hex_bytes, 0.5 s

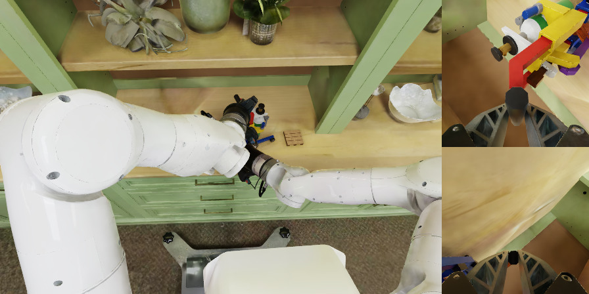R 28 745 447, -62 37 69, -71 -65 -29, 13. L 63 597 498, 22 49 84, -65 72 -25, 15. Camera 809, 0 87 50, 100 0 0

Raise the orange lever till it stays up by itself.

72582878568A7FAA83FFF800800800800800800FFF
